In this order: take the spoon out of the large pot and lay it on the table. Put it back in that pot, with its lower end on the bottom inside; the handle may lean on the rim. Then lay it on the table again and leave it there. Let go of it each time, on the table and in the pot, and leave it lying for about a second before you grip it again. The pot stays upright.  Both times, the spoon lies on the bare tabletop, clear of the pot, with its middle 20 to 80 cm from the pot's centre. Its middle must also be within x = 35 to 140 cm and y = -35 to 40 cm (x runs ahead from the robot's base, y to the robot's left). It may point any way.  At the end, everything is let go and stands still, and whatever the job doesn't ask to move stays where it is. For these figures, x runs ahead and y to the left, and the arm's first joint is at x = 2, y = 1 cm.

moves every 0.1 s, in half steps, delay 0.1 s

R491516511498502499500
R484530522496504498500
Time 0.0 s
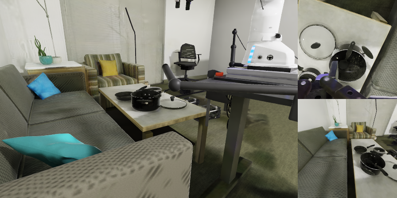C518 R544458488498600508430505429088e650362432

R474552537493506495500
R465568548492508494500
R462568549490508494500
R456570553490508494493
R453570554490508494493
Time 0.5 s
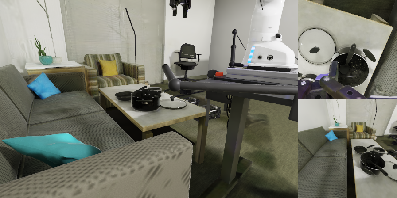C518 R540469494501600504427503432088e639359440

R450574557490508492494
R460554544492506494500
R458558543492506494500
R457562545492508494500
R458570549492508492500
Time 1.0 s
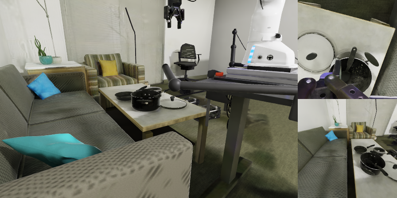C518 R535480501504600498425501434081e626357451

R465556542494508493500
R463562543493508495493
R460568544493510495493
R458576548493510495494
R467560538495508496500
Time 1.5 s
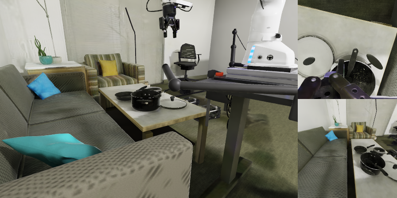C518 R531491507507599493423501436074e614359464

R466566540493508495500
R466570540494510493500
R462578545494510493500
R468562536495508496500
R468570536495508496494
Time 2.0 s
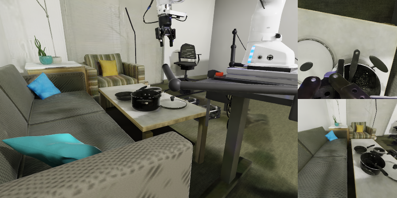C518 R526505512510599487420500440074e602365477

R469576539493510495494
R467584543494510493495
R472566536496508494500
R470572535496508494500
R471578533495508496500
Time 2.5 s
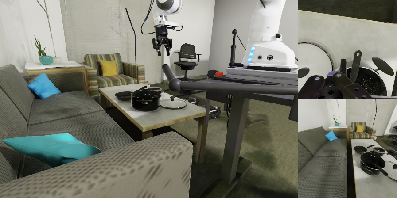C518 R523518517512597481418499443068e593374488

R470588535495510496500
R474570530497508497500
R474576530498508495495
R474580530496508494495
R474590532496508494495
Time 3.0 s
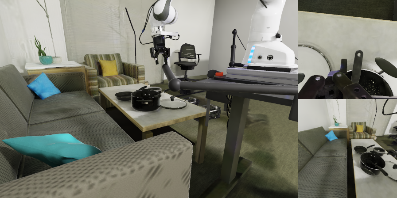C518 R521530520513596477416499446065e587382495

R478572528498506495500
R478578526498506495500
R479582524498506495500
R478590526498506495500
R482572523500504496500
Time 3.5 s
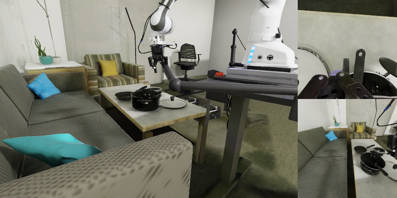C518 R519543523514595473414498449063e581394502

R483578521500504496500
R481584520500504496500
R480594522500504496500
R483576519500504496500
R484582517
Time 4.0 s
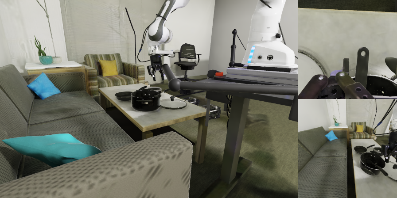C518 R517559524515594469413498451063e576407507

R486586518
R486590518
R487576516
R488572514
R489562515505498498500
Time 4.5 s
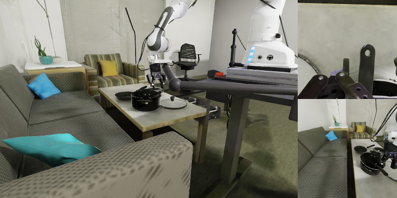C518 R517571525516593468412498453063e573418509

R489554515505498498500
R491546516505498498500
R492540514505498498500
R492532514504498500500
R492528514504498500500
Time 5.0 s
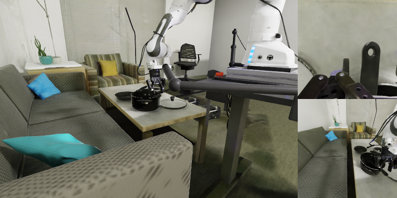C518 R516580525516593468412499453063e571426510

R495526513504498500500
R495526513504496500500
R495528511505496498500
R495524511505496498500
R495518511504496500500
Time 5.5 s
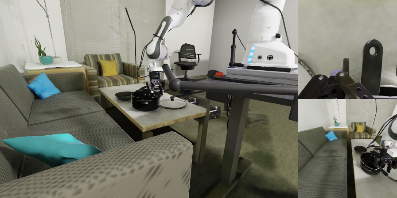C518 R516583525516593468412499453063e571429510

R495512511504498500500
R497508512504498500500
R497506512
R497506512
R498506510
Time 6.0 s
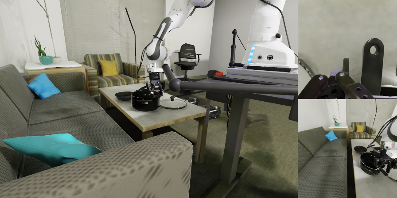C518 R516584526516593468412499453063e571430510

R498506506
R499504502
hold
hold
hold
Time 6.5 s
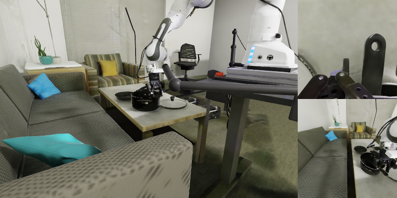C518 R515585527516594470412500452063e570431509

hold
R500498500500500500460
R500498500500500500460
R500500500500500500460
R500500500500500500460
R500500500500500500460
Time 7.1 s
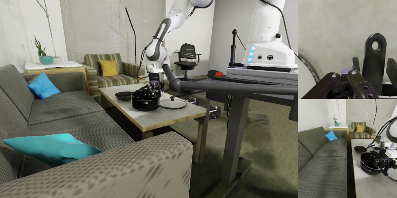C518 R515585527517594470412500452036e570431509

R500498500500500500470
R492476488504506502475
R485454479507512503476
R480424455513522505476
R482396430518530508490
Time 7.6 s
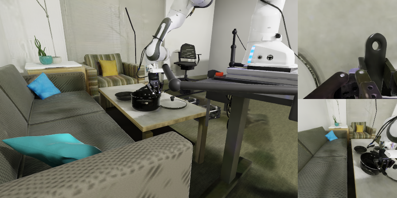C518 R513584527514595472411500454026e569429508

R492392416523538507490
R507396412525540508490
R525420430520536504490
R536442450517530501490
R539458469513524499490
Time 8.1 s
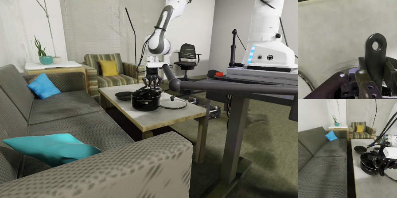C518 R507572515503599484404499472026e566414499

R534468482513522501490
R529474488508516501490
R524478490504512500490
R520480493501508498490
R517480496501506498490
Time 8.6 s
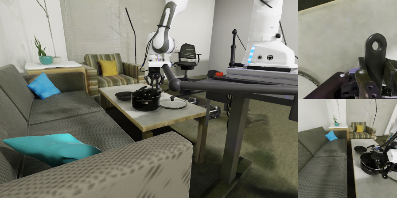C518 R510570512502600490402500481026e565409493

R515480495
R514482493
R512482492
R507488494
R503492497
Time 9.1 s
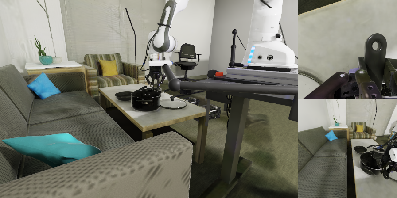C518 R511568512502600491402500483026e565407492

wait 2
R499504502
R497506501
R497506501
R497504501
R497504501
R497504501
R497504501
R497504501
R500504494506508502490
R502504486512516503490
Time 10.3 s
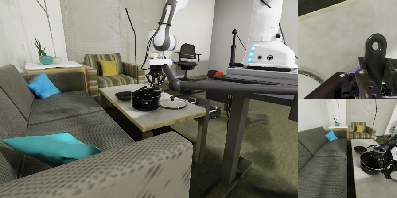C518 R512566512502600491401500484026e565405489

R511508474521528502490
R517512464526536500490
R523516462527540498490
R526522463527544498490
R529532471525546497490
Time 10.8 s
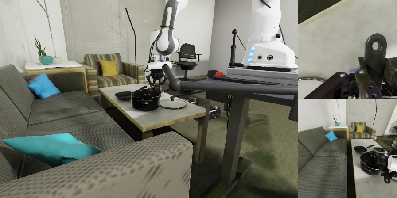C518 R513569507501600503400500503026e560406479

R533540479523548497490
R532554485521550496490
R531564487517550496490
R528580490514552497490
R525592491510552498490
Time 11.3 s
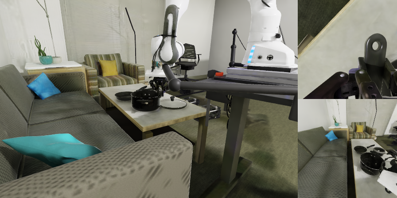C518 R520577501507599516407501537026e553415460

R522604494508550497490
R519610495503550497490
R512592496502538496490
R510592498499536497490
R507588494498534499490
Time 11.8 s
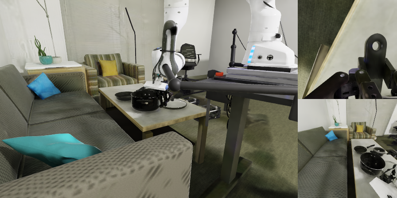C518 R524592500512598517421499562026e550429455

R506584492496534498490
R505570489496526498490
R503562488494522498490
R503556488494518500490
R503550488494518500490
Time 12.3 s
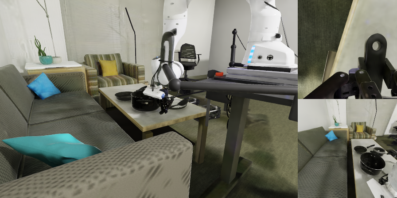C518 R525602500514598516431497573026e549438455

R503546488492516499490
R505542489492514499490
R502534490492510499490
R502532490492510499490
R503532488492510499490
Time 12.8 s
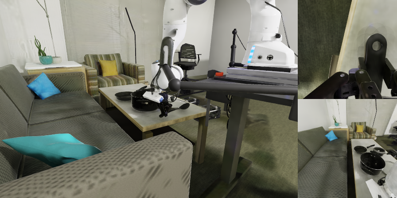C518 R525608500514598515437497577026e549444455

R505532489492512499490
R505528489492510499490
R505522489493506497490
R503518488493504497490
R504514486494504498490
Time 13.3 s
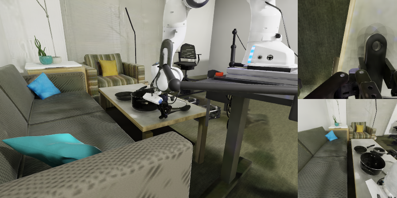C518 R525610500514598514439497579026e550446456

R503512488494504498490
R505512487494504498490
R505512489494502498534
R503508493496502498534
R501504498498502499534
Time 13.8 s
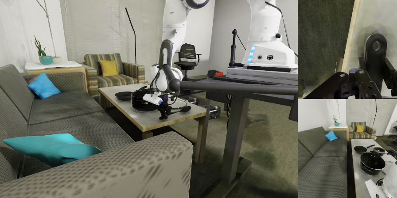C518 R526611499515598512440499580030e550447457

R500502500497500501525
R500500500499500502515
R500500500500500500507
hold
hold
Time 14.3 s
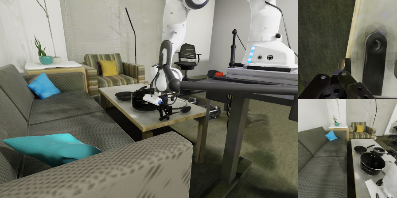C518 R526612499515598511441500581059e550447458

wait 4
R502498501500498500460
R502498501500498500460
R501498503500498500460
R501500503500498500460
R501498503500498500464
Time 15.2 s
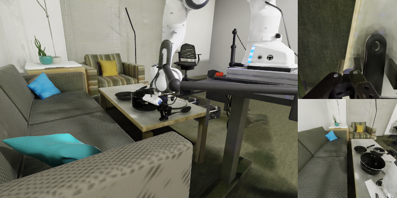C518 R526612498515598511441500581028e550447457

R501498503500498500473
R491474496499494502476
R480450492499492502476
R460412486498486504476
R446378479496480505490
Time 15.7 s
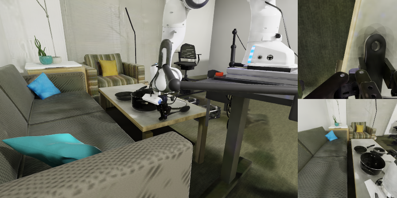C518 R523609498514598511438500578026e550443457

R437356480494478504490
R433348483492476503490
R434350492490476502490
R433356500490478502490
R438374509490480502490
